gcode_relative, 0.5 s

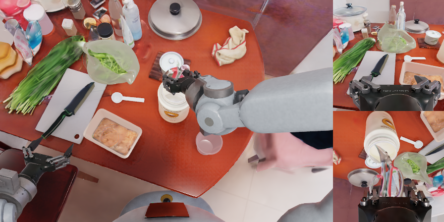R 465 -28 318, 65 30 -69, -30 95 13, 56. L 302 345 193, 80 -19 -58, -24 -97 -1, 102. Camera 96 0 1020, 34 -1 -94, -2 -100 0

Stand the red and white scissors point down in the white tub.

T1 G91 G1 X-0.4 Y-0.7 Z-55.5 A0.0 B0.0 C0.0 S15.3
